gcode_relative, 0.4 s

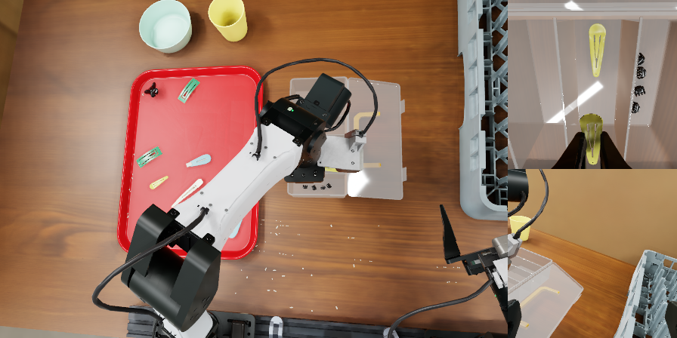R 237 -194 206, 94 34 -2, 34 -92 22, 94. L 322 59 71, 3 -1 -100, -100 -2 -3, 11. Camera 149 3 869, 19 19 -96, 5 -98 -18

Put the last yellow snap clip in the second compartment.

T2 G91 G1 X-0.1 Y0.6 Z-0.1 A-0.2 B0.4 C0.0 S26.4
